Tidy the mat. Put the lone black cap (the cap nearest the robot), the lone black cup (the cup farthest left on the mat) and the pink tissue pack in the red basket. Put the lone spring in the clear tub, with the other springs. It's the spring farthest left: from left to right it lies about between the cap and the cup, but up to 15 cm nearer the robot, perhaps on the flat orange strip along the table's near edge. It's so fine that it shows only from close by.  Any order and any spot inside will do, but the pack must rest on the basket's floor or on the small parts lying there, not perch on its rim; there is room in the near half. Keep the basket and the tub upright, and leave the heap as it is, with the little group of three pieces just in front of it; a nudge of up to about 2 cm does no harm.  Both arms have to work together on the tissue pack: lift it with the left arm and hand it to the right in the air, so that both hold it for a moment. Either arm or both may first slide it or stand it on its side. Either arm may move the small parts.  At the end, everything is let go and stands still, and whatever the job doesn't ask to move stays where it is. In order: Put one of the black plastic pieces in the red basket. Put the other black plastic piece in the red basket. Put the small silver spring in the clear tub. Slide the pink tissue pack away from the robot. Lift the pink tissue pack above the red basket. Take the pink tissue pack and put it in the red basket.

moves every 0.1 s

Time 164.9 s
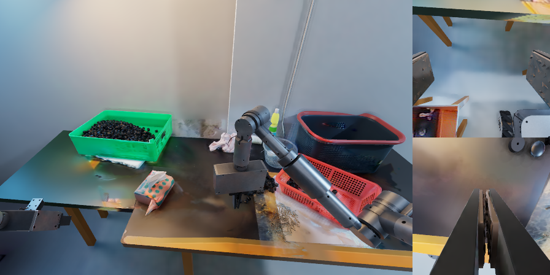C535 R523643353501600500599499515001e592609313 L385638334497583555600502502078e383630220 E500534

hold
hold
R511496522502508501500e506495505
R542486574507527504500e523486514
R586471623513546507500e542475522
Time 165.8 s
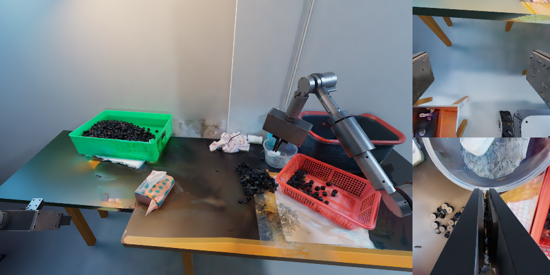C535 R574625412497596527577519440001e612596322 L385638335498583555600502502078e383630221 E500534

R537483526505512502500e513491503
R506497503
hold
hold
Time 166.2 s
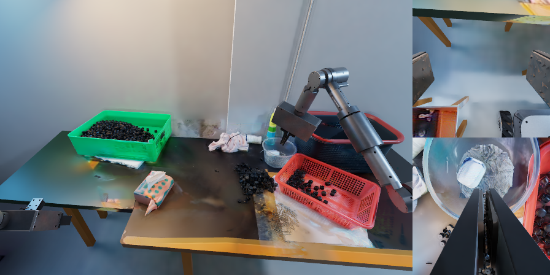C535 R579623416498596529574521436001e614595322 L385638334498583555600502502078e383630220 E500534

hold
R498520510500500501500e490507497
R494561524e472520490
R493572520e469522488
R495539504e485512492
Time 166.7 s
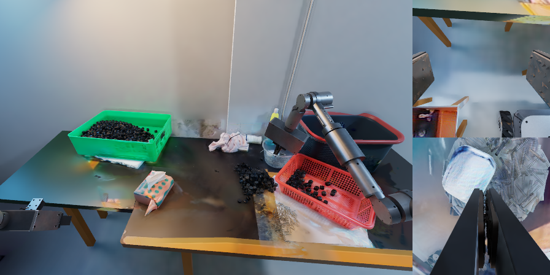C535 R576644422497596528574521436001e606601319 L385638334498583555600502502078e383630220 E500534

R498509499
hold
hold
hold
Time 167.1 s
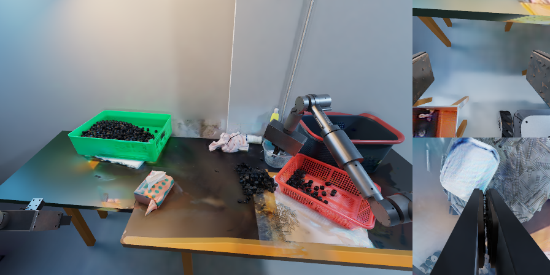C535 R575645422497596528574522436001e605601319 L385638334498583555600502502078e383630220 E500534

R500499500500500499515
R500499500500500499515
R500500500500500500505
hold
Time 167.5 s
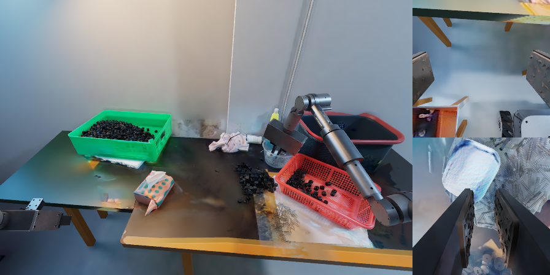C535 R576644422497596529574522436016e605601319 L385638334498583555600502502078e383630220 E500534

hold
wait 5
R500492499e502499501
R499472495501501502500e506496502
R499449488503501503500e511494503
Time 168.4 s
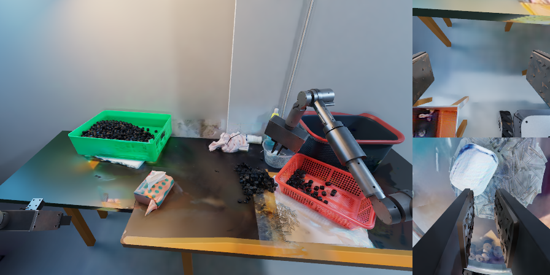C535 R575636420496595530573523436016e607600320 L385638334498583555600502502078e383630220 E500534

R499432479504501503500e515492504
R500426468504501502500e517490505
R502428459504499500500e518489505
R504436454504499499500e518489504
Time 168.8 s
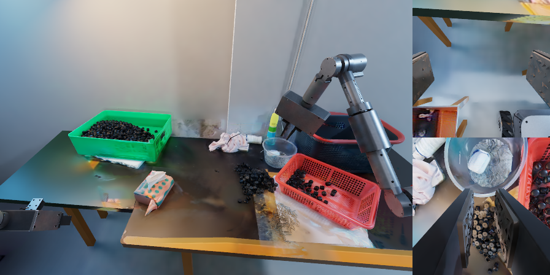C535 R576606405494593535572529437016e614596321 L385638334498583555600502502078e383630220 E500534

R505449455503499498500e516490503
R505464463502499497500e512492502
R504480477e508495501
R502493491e504499499
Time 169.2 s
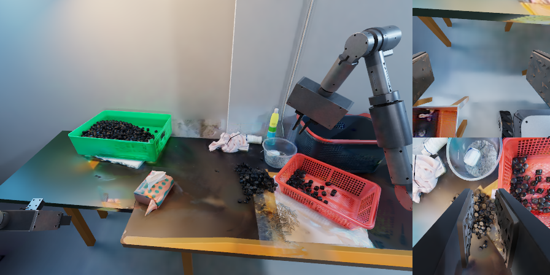C535 R577592392496592538574529439016e618593323 L385638334498583555600502502078e383630221 E500534

R501499499
R500500500
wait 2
L506500506500504501500e497501507
L523498520500513504500e490505528
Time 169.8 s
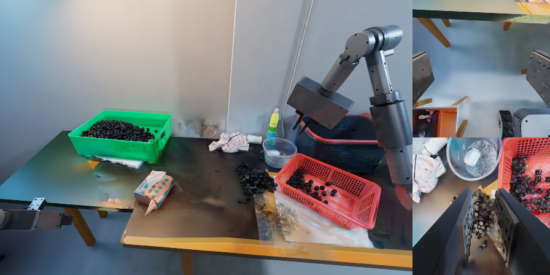C535 R577592392496592538574529439016e619593323 L387638336499584555600503497078e381630225 E500534

L542494535500524507500e482506552
L552487545501532511500e476503574
L553481549502536516500e476495587
L548475549503535519500e479486593
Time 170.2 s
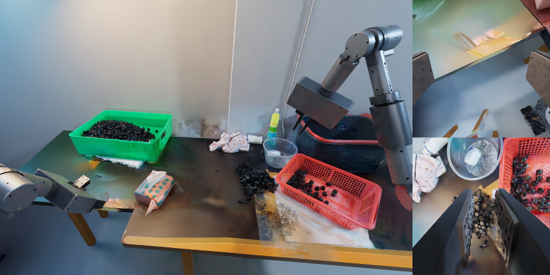C535 R577592392496592538573529439016e619593323 L408633355510585553584521451078e372630254 E500534

L538470547503532520500e484476591
L526469541502526519500e489471580
L516471531502519515500e493472561
L508480519502511509500e496481535
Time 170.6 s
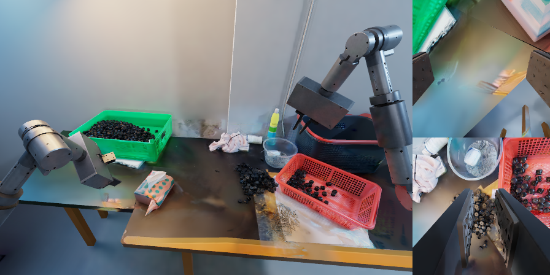C535 R577592392496592538573529438016e619593323 L419622370507585552555540426078e367620284 E500534

L503491508501503503500e499492513
L501498501
hold
hold
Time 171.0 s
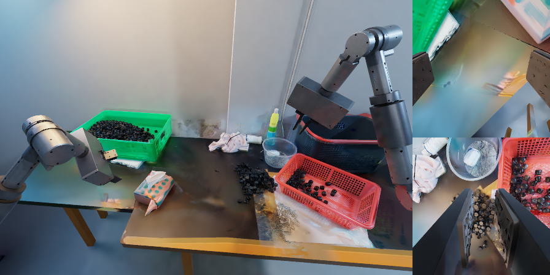C535 R577592392496592538573529439016e619593323 L419621371506585552553541426078e367618287 E500534

hold
L500500503e501499501
L502502509499497499500e505498506
L504505516497494498500e511497513
L507505523495492497500e517495519
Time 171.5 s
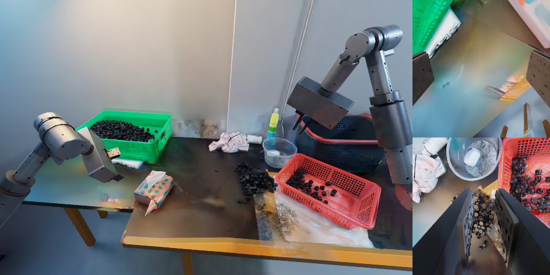C535 R577592392496592538573529439016e619593323 L419623376504587549558538428078e370617291 E500534

L511506527494489496500e523493525
L515506530493487495500e527490528
L518507531492487494500e531487530
L522506531491486494500e534484531
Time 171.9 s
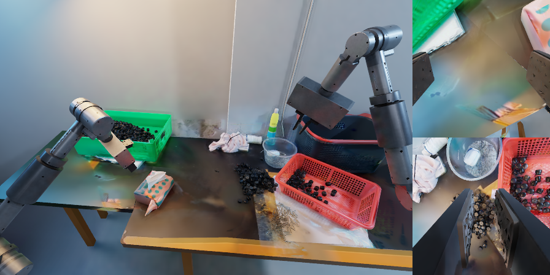C535 R577592392496592538573529439016e619593323 L425627389502592539574525438078e381612303 E500534

L527505528489486495500e537480532
L531504523488486495500e539477531
L534503518489486496500e539475527
L536502513489488497500e538474524
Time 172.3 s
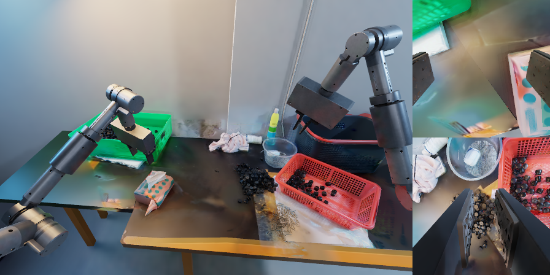C535 R577592392496592538573529439016e619593323 L437630399501597523588510453078e397603315 E500534

L536501508489489498500e537473521
L534500503489490499500e535473518
L532499499490492500500e532474514
L529498497492493501500e527477511
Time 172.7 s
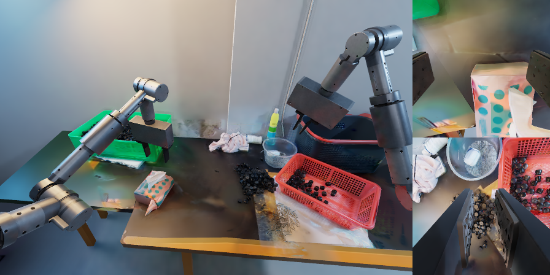C535 R577592392496592538573529439016e619593323 L451631400500600507594503466078e411593322 E500534

L524498495493495501500e522481508
L517498496495496500500e516486505
L510499498497498500500e509492502
L504499499e503497501
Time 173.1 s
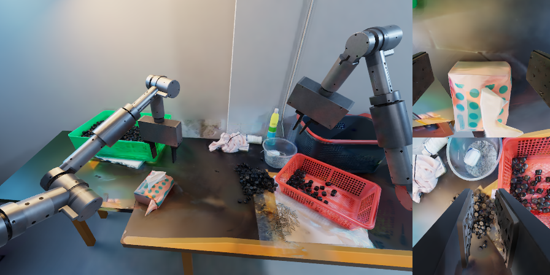C535 R577592392496592538573529439016e619593323 L457630399499600500596501471078e417587324 E500534

hold
hold
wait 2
L500520500e499508495
L502557500500499500500e499522487
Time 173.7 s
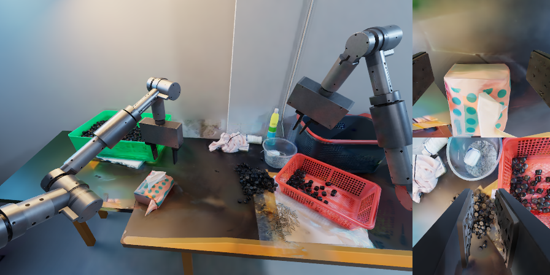C535 R577592392496592538573529439016e619593323 L457636399500600500596500471078e417589323 E500534

L501563498e499523485
L499532496e499512492
L500506499
hold
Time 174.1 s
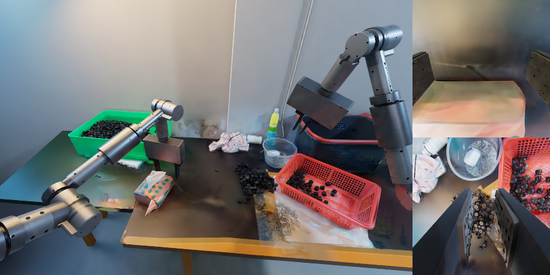C535 R577592392496592538573529439016e619593323 L458650397500600498596500472078e417595320 E500534

hold
hold
hold
R500499500501500500540 L499502499500502500494
R500500500501500500540 L499503497500504500494
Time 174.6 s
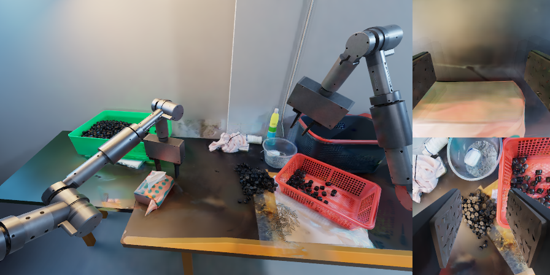C535 R577592392496592538574529439045e619593323 L458650397500600499595500469074e417595320 E500534

R500500500500500500540 L499501494500503500488
R500500500500500500523 L497502491500501500488
R500499500500500500508 L498502488500503500488
L500501486500506500488
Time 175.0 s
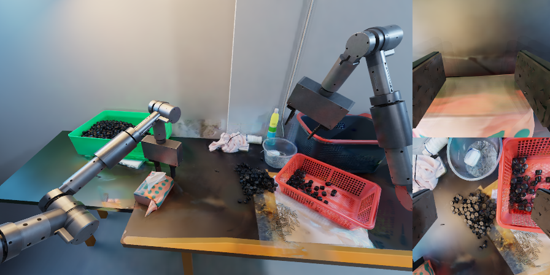C535 R577592392496592538574529439078e619593323 L457650394500600500594500465056e415598317 E500534

L500500491500504500488
L500501490500505500492
L500501487500507500500
L500501490500505500500
